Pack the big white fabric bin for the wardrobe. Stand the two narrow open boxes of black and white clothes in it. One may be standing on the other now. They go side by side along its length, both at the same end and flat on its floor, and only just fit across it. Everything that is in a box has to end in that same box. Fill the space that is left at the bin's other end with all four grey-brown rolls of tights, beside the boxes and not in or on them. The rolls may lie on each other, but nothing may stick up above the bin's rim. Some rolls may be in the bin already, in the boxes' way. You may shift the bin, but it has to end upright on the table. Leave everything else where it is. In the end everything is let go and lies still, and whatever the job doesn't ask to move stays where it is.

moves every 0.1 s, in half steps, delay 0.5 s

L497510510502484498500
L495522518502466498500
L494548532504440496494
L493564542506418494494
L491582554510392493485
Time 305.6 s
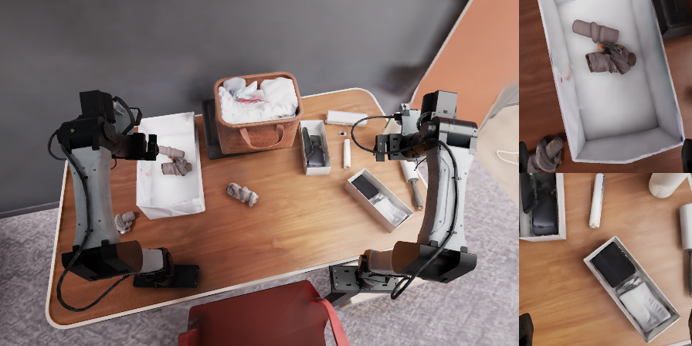C559 R588662364497589545600505498098 L411666368499589546600504495098

L486592565516374493488
L482604573518362495482
L479610575518354497488
L480606571520354501490
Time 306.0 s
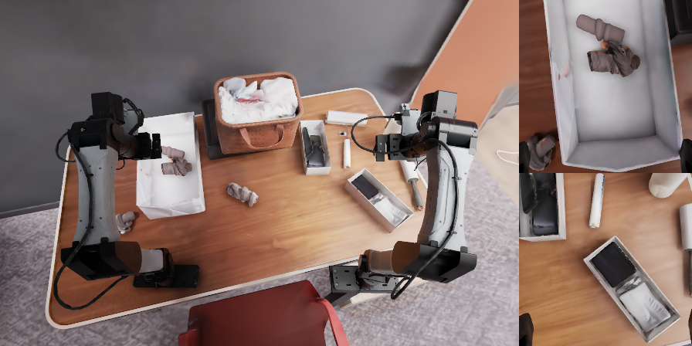C559 R588662364497589545600505498098 L412672370494590544600502510094

L480604565522354503500
L483584557524368507500
L485566549523384509500
L486540529517410511500
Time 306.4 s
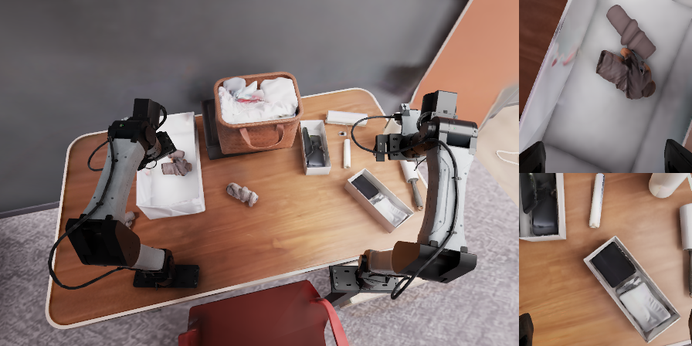C559 R588662364497589545600505498098 L414691380473591532576499566070

L487526511509432511500
L486510493503458510500
L489500483497476510500
L489496477493488510500
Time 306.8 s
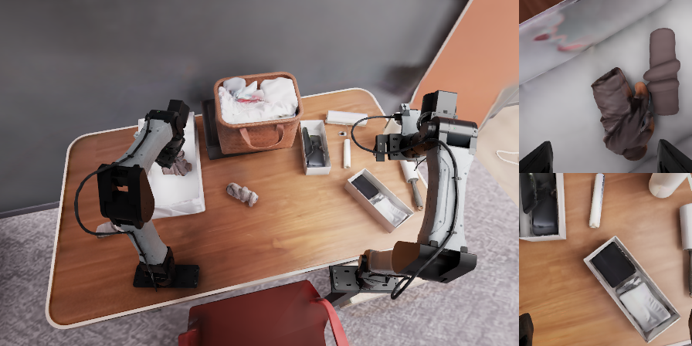C559 R588662364497589545600505498098 L414710392458589514521495598067

L491496479491494510500
L491496481491496510500
L491496481489498509500
L493498484490500507500
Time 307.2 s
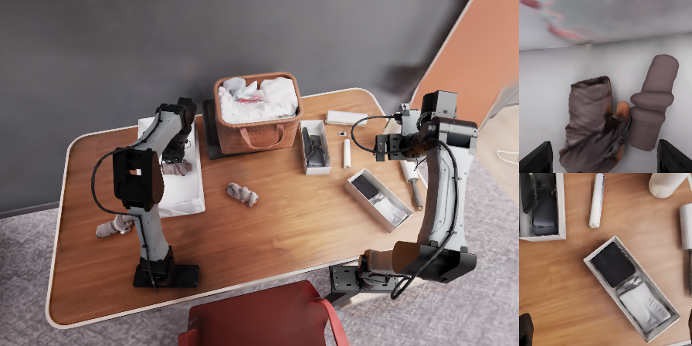C559 R588662364497589545600505498098 L414714396454589509495487599067

L495500488492500506500
L496502492494500504500
L498500496
hold
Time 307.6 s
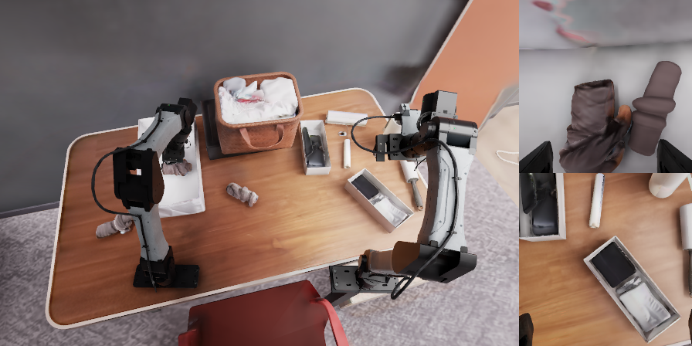C559 R588662364497589545600505498098 L413714395453588507492488599067

hold
hold
hold
L494518506504502498500
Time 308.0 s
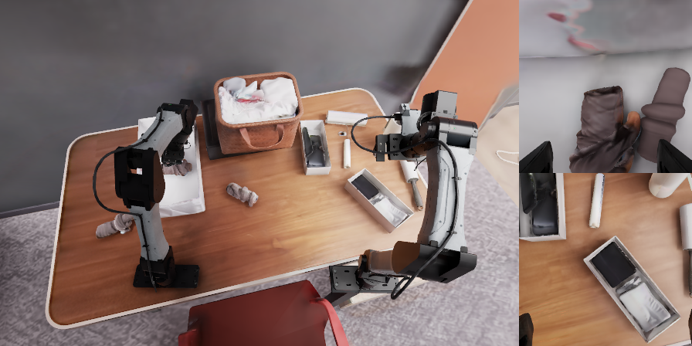C559 R588662364497589545600505498098 L412714393450587504492491599067

L487536511
L471568510
L461590510
L453604509
L453604513
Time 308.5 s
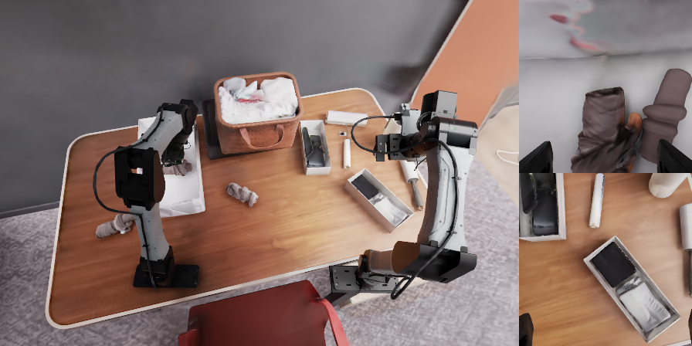C559 R588662364497589545600505498098 L412713393450587504492491599067

L467584516
L475566517506504498500
L485540515506504498500
L489524509
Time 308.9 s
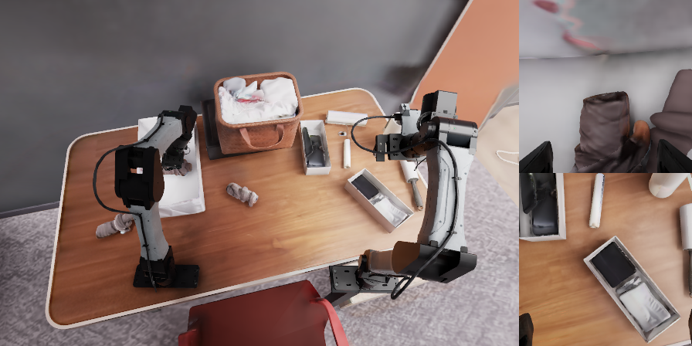C559 R588662364497589545600505498098 L410722393450587504493492599067

L492514504
L492512500
L490512495
L490512493
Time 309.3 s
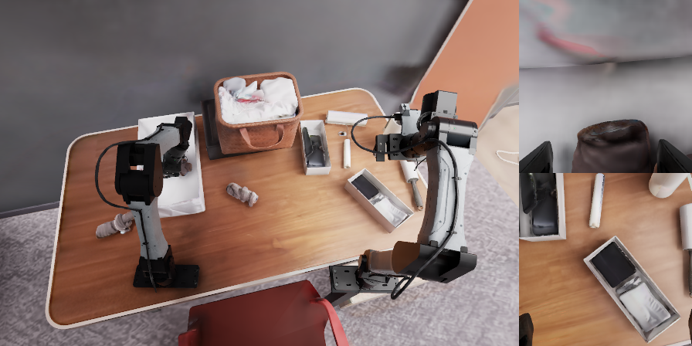C559 R588662364497589545600505498098 L405735394450587503493492599067

L492510494498500500460
L496506498498500500460
L500502500500500498460
L502502500500500498460
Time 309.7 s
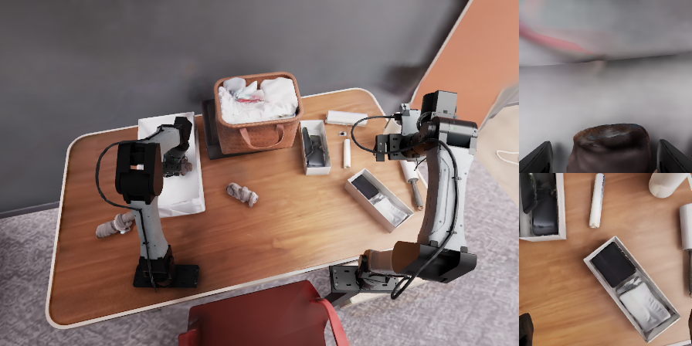C559 R588662364497589545600505498098 L405736395450587506494490599067

L502502500500500498460
L502502498500500498460
hold
L506480494498500500490
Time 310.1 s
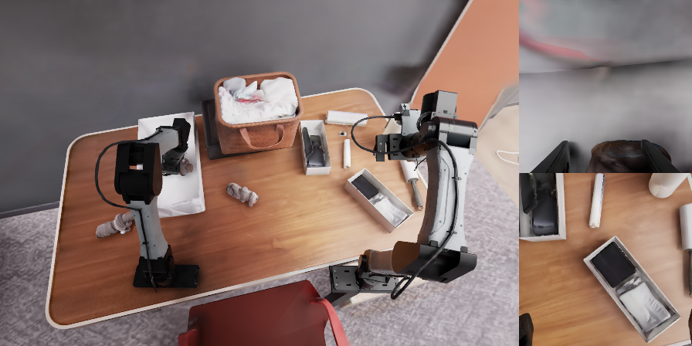C559 R588662364497589545600505498098 L403737395450587505494490599044

L511458491496500500490
L517422491
L524388497
L524378505506498498490
L526386504508500498490
L518420493506498498490
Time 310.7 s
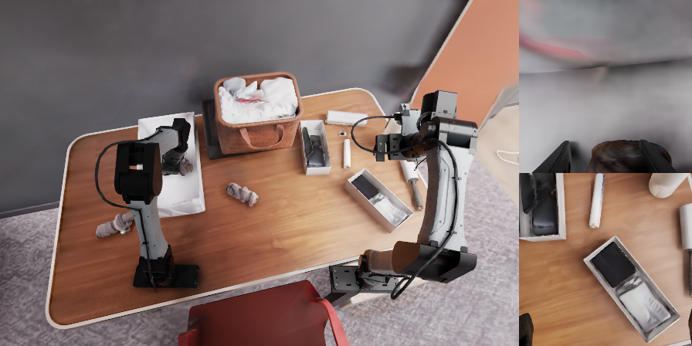C559 R588662364497589545600505498098 L403737394450587505494491599043

L513448491
L510464493
L510466499
L510466503508500500490
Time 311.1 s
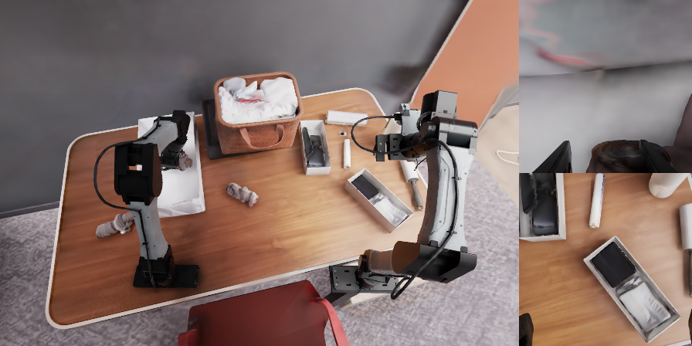C559 R588662364497589545600505498098 L405725395450587504494492600043

L510466505508500500490
L510468507508500500490
L506474506508500500490
L502486502
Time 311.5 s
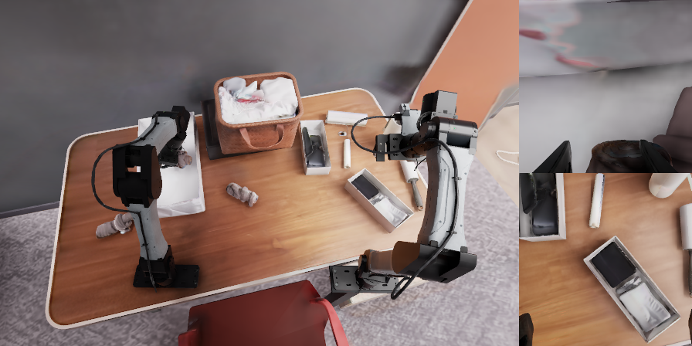C559 R588662364497589545600505498098 L406723394450587502493494600043

hold
L498504498
L498506498
L498506498
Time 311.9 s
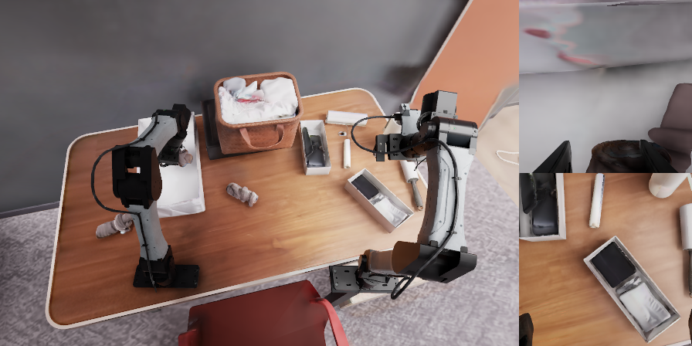C559 R588662364497589545600505498098 L407719394451587504493492599043

L498506498
L498506498
L498506498
L498506498
L498504498
L500502500
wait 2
L500500506502520500490
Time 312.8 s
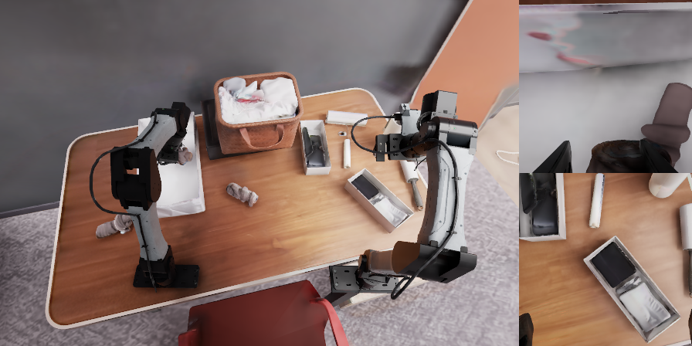C559 R588662364497589545600505498098 L407718394451587505493490599043

L501500510504538498490
L508494506506570496490
L513480513512594495490
L529472516517614489490
L541472524517626487490
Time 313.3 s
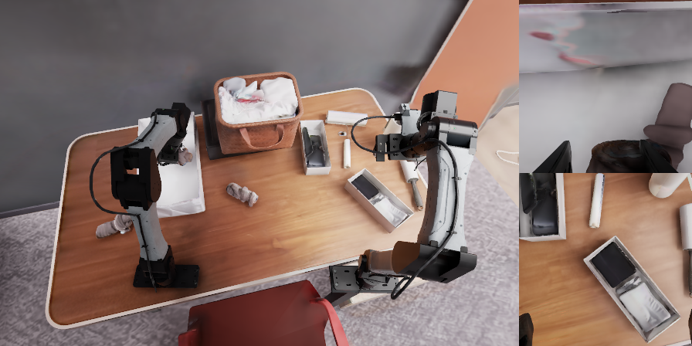C559 R588662364497589545600505498098 L407718394451587505494491599043

L546476533517624485490
L552478537517622487490
L556502529517596489490
L559524518515572491490
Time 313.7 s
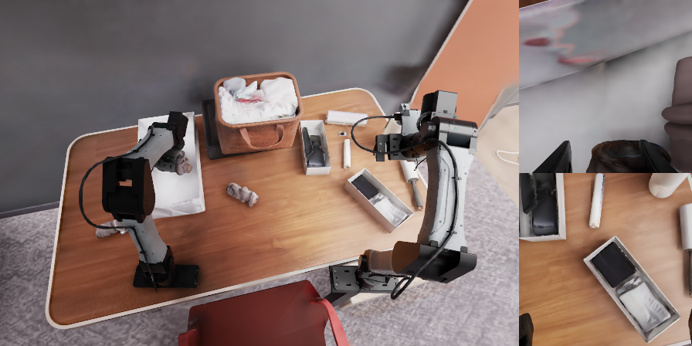C559 R588662364497589545600505498098 L408720389455587518525493597043

L556546505512546493490
L550554503514528493490
L548554499516518493490
L546550499518510493490
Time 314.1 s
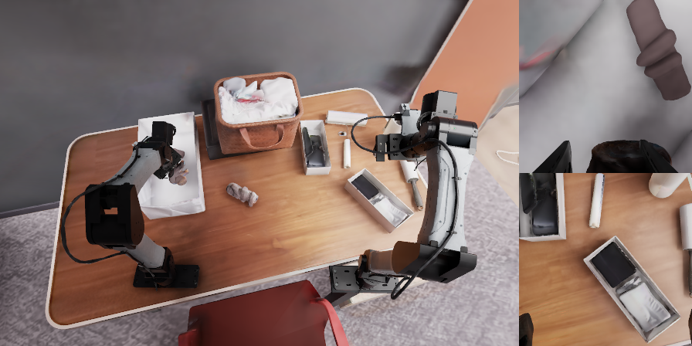C559 R588662364497589545600505498098 L411718388477589539570487570043

L538530500518506493490
L530512504518502493490
L520498507518500493490
L518500497514500493490
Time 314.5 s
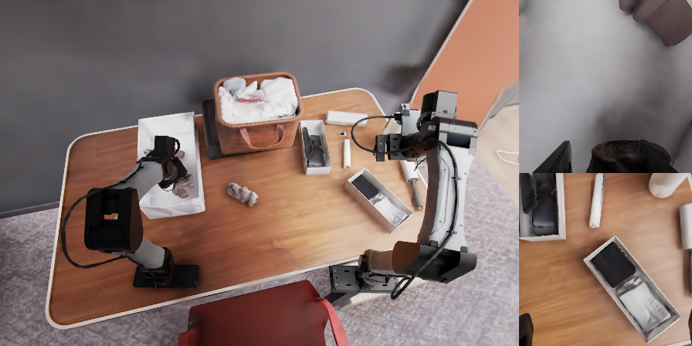C559 R588662364497589545600505498098 L417729383487590541583487554043

L514500499508500494490
L512500501506502494490
L510500505504502494490
L510500505502502494490
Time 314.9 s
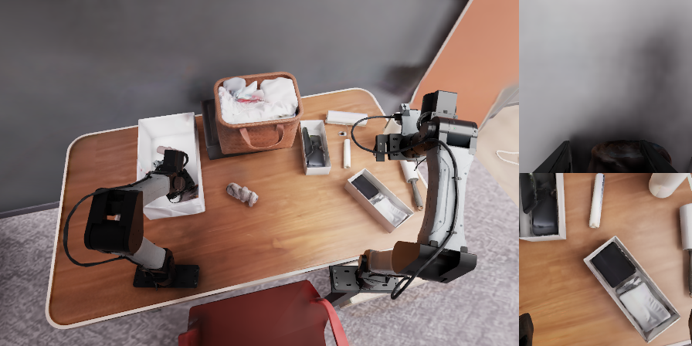C559 R588662364497589545600505498098 L422737378489589543585486550043

L510500505502502494490
L510500505502502494490
L510500505502502494490
L510500505502502494490
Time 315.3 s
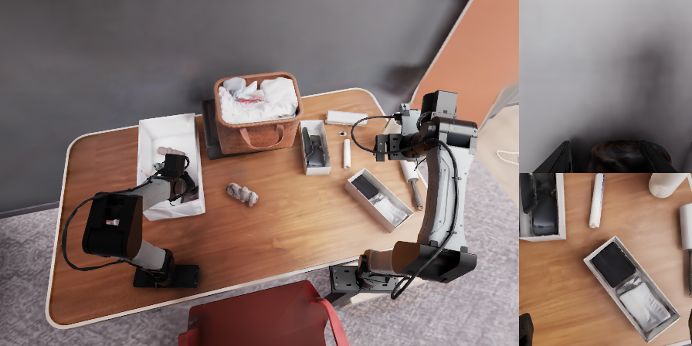C559 R588662364497589545600505498098 L423737377489588547585484550043

L508500504
L506500502
hold
hold
hold
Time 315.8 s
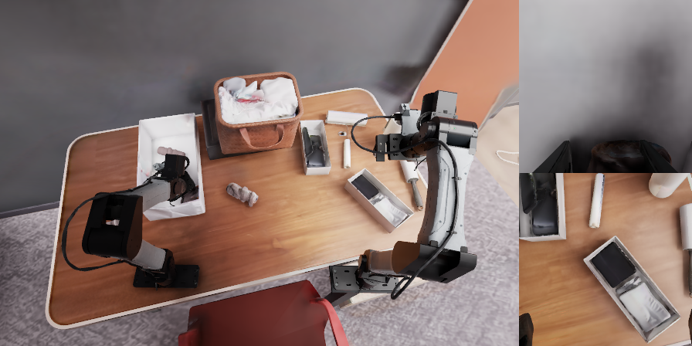C559 R588662364497589545600505498098 L423737378490588547585483550043

hold
hold
L498500500500500502516
L498500500500500502516
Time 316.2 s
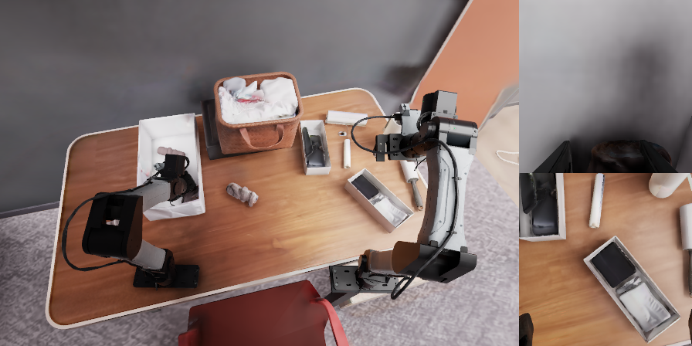C559 R588662364497589545600505498098 L424737378492587548585481549043

L498500500500500502515
L496502498
L496500498
L496502498
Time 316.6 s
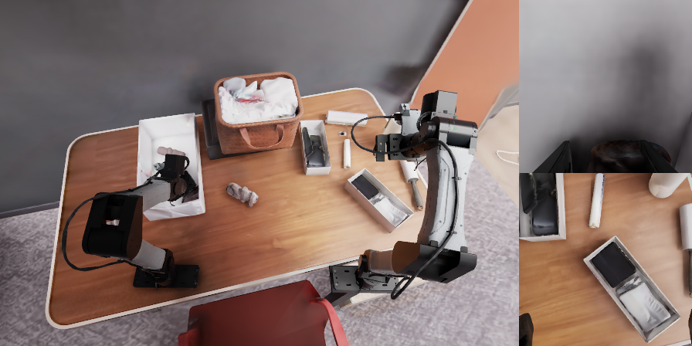C559 R588662364497589545600505498098 L424737378492587548585480549043

L495484490496498502500
L491466479494498502500
L487428475
L485394481
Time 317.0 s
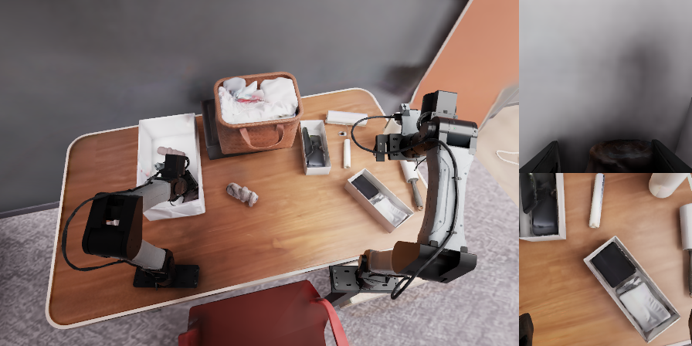C559 R588662364497589545600505498098 L425737378493587549585480549058

L484372493
L480374493502496500500
L505398482492488502500
L534418474486484501500
L582432467480472503509
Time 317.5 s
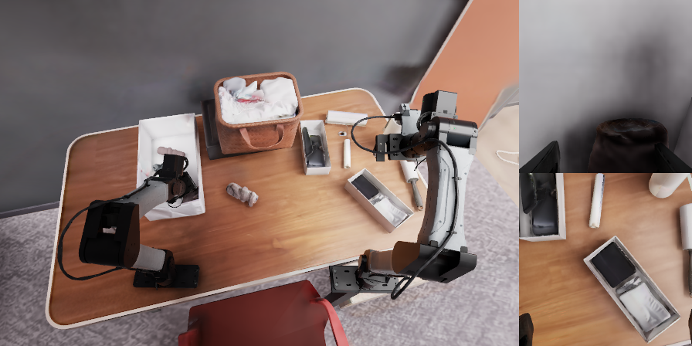C559 R588662364497589545600505498098 L424732374492589546585482549058

L614442463476464505509
L635464462472454506512
L633480460469444508508
L627508458471442508508
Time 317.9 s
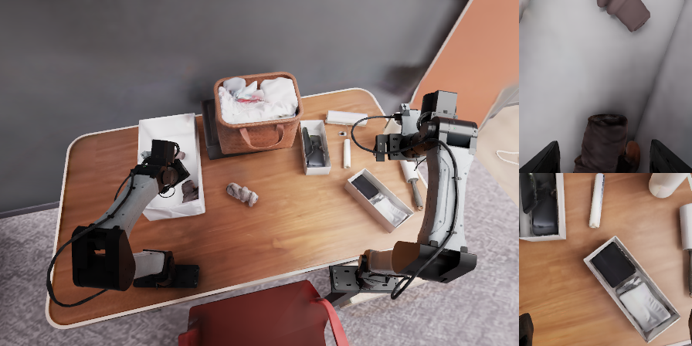C559 R588662364497589545600505498098 L424713375491587548583480551058

L623526457476442507500
L608536464478446505500
L598536472480452503500
L573526484482460499500
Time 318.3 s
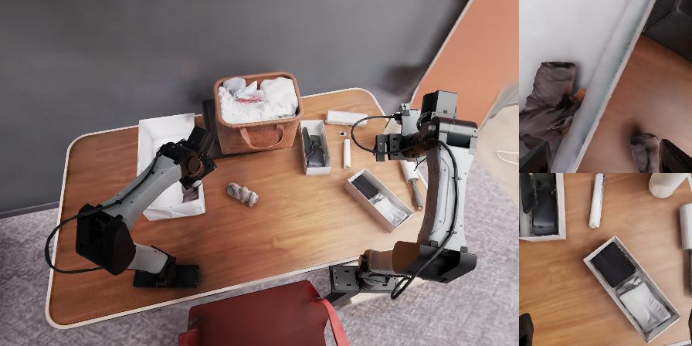C559 R588662364497589545600505498098 L451704371488593535579488561073

L551518489484468499500
L523506487488478499500
L505500486490486501500
L495498484492492504500
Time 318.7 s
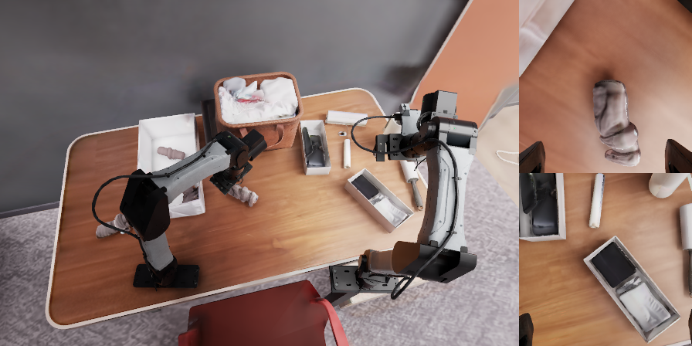C559 R588662364497589545600505498098 L474710367480596521565497576077

L495498488494496504500
L497498490494498504500
L498498492494498504500
L498498494
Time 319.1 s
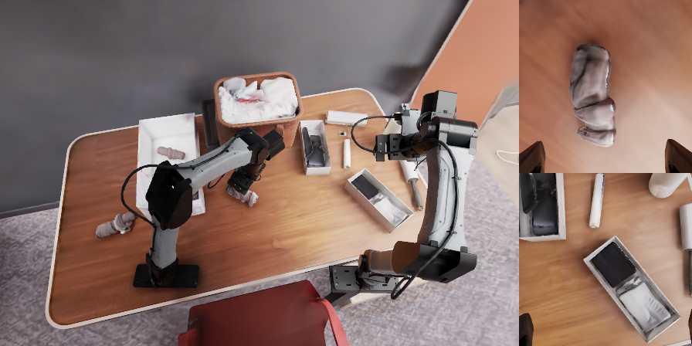C559 R588662364497589545600505498098 L481712367481597515555498584077

L498502496
L498504496
hold
hold
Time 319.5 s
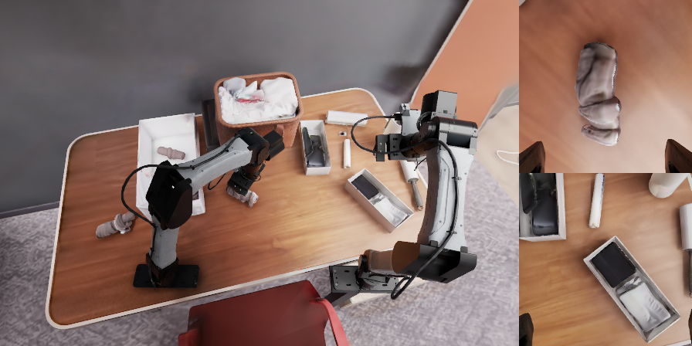C559 R588662364497589545600505498098 L481712366480597513553500585077

hold
hold
hold
hold
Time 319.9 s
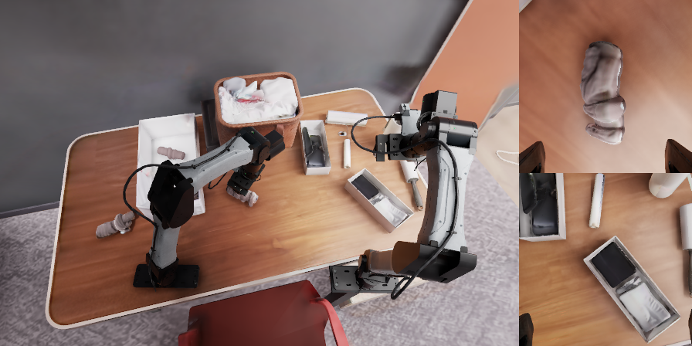C559 R588662364497589545600505498098 L481712365479597511553502585077

hold
L500520506502500498500
L497538510
L491574512
L483600513
L483610515
L485608521504502496500
L491586523506502494500
L495568522506504494500
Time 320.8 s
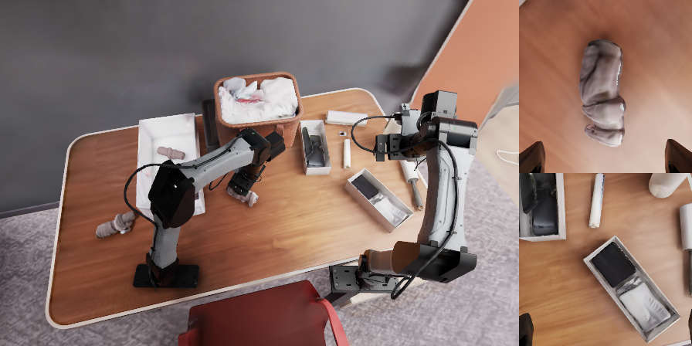C559 R588662364497589545600505498098 L481715365479597511553502585077

L499540520506502494500
L499524518504502496500
L495512512
L492510508
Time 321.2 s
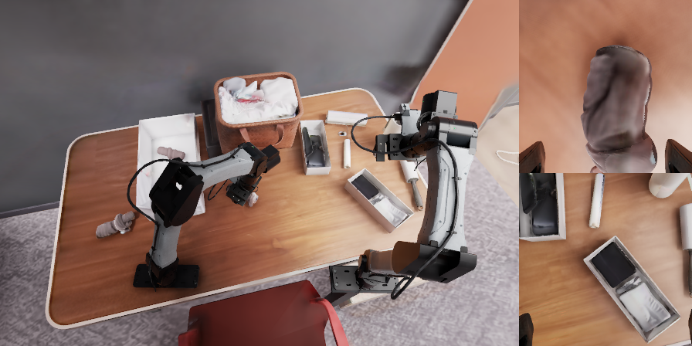C559 R588662364497589545600505498098 L477731364476597509553505585077

L490508505
L490508505
L490508503500502502460
L492506500500502502460
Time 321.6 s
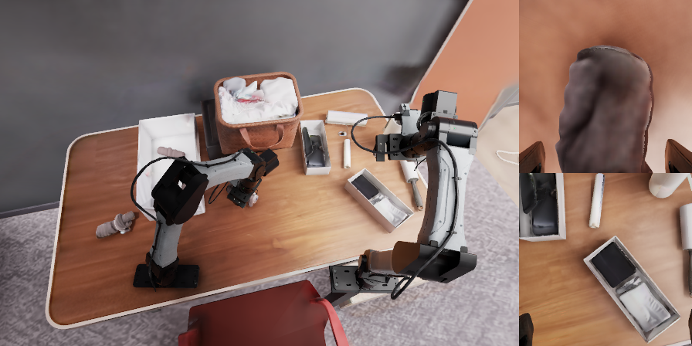C559 R588662364497589545600505498098 L478736366479597511553502585077

L496504500500502502460
L496502500500500502460
L496502500500500502460
L496502500500500502460
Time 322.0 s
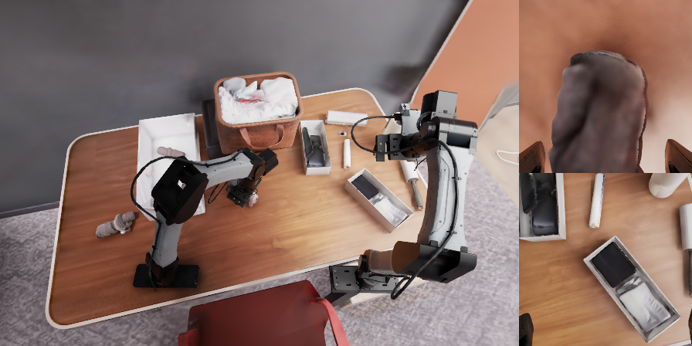C559 R588662364497589545600505498098 L478737367479597511553502585068

L496502500500500502460
L496480496
L496456492498500504490
L500420492
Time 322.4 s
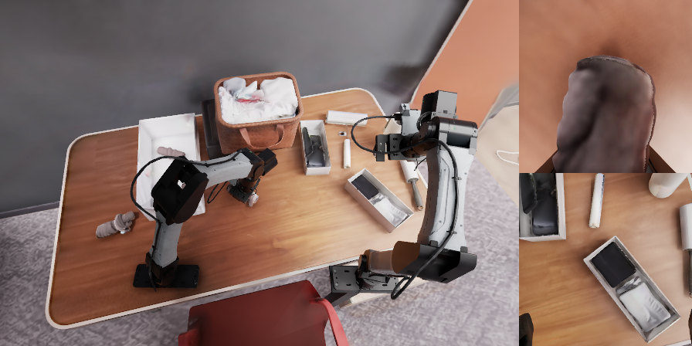C559 R588662364497589545600505498098 L477737367479597511554502584041

L506382494500500500490
L514376499
L510386495506498496490
L503416488
L501442488
L503458490
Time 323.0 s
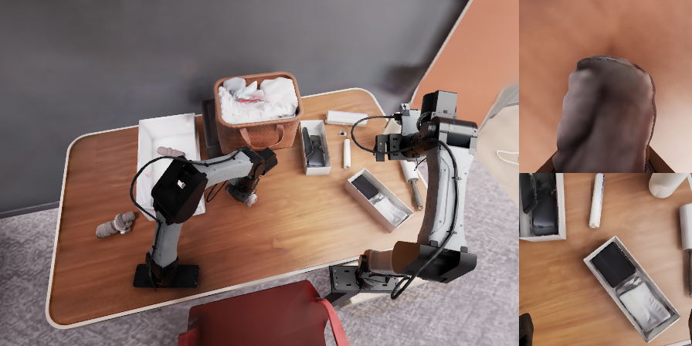C559 R588662364497589545600505498098 L477734366477597509554505584041

L506460494504500496490
L508460496506500494490
L510460499506500494490
L510464501508498492490
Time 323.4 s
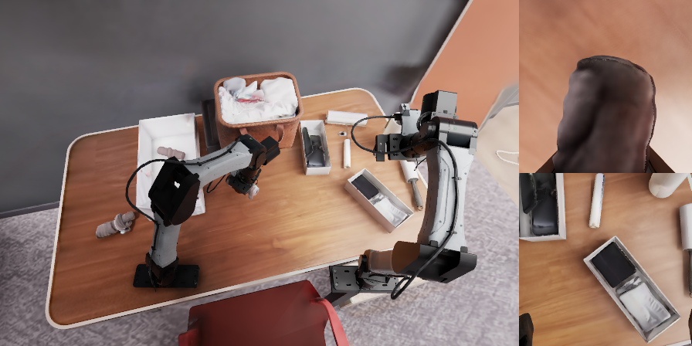C559 R588662364497589545600505498098 L478723367477597509554504584041

L506474500506498494490
L502490500
hold
L500504502
